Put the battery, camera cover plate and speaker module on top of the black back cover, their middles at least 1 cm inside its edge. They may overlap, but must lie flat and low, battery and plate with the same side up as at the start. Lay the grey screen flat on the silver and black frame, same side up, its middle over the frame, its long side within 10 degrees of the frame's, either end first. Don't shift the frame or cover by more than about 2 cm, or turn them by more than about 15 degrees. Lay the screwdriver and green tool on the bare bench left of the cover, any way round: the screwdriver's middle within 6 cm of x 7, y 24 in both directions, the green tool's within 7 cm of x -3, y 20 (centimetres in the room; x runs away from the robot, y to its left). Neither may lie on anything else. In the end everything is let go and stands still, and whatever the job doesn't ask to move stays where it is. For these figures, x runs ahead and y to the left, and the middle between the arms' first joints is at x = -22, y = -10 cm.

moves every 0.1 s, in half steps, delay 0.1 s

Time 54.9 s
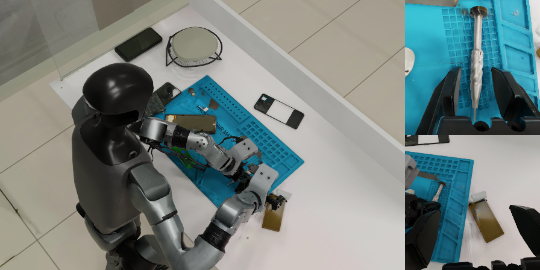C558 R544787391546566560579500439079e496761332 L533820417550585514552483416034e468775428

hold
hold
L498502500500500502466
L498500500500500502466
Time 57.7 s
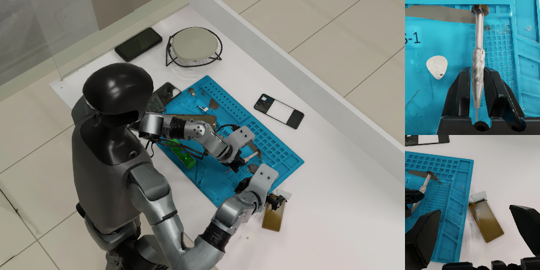C558 R544787391546566560579500439079e496761332 L527816431547586519557487419014e463778437

L426490606498496498490
L420490607498496498490
L416490607496496498490e422522545
L410490604496498498490e418516537
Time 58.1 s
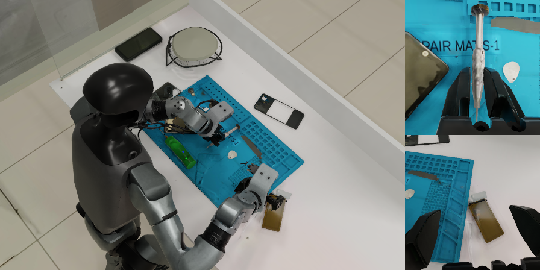C558 R544787391546566560579500439079e496761332 L512816452545587521561487422014e449783449

L406490606498498496490
L398490607501496494490
L397492599499496494490
L397492595497496494490
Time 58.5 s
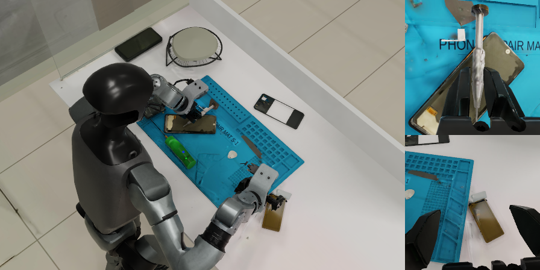C558 R544787391546566560579500439079e496761332 L493816471545586522563486424014e433783456

L397490599497494494490e420474521
L396490603499490494490e426468515
L389494612500486498490
L387494616502482500490
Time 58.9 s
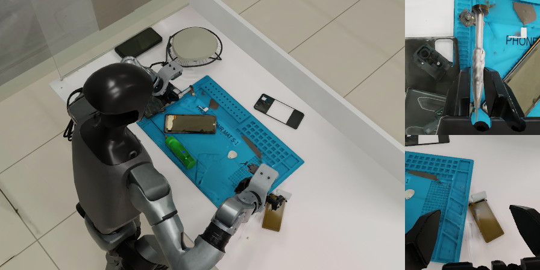C558 R544787391546566560579500439079e496761332 L475814488547585522565482426014e419777461

L387494614502480500490
L398498605502478500490
L409500596502480502490
L427508574502484502490
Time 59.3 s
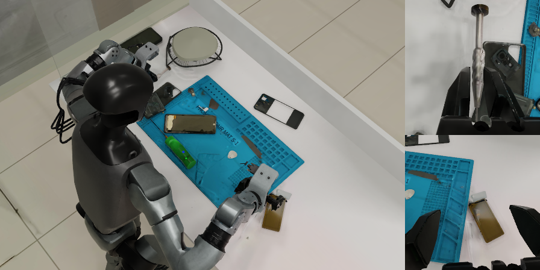C558 R544787391546566560579500439079e496761332 L459814506545585526573482434014e412769463

L436514558502486504490
L459522534502492502490
L472526522504494504490
L483524512
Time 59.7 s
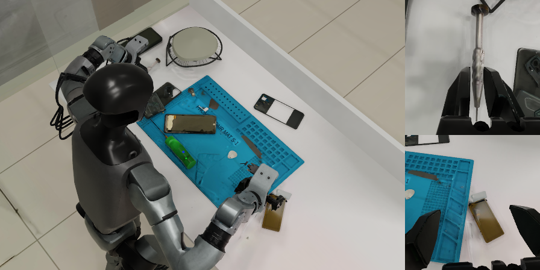C558 R544787391546566560579500439079e496761332 L453816512544585528576482437014e411766464

L485524507
L483514509
L485504507
L485500507
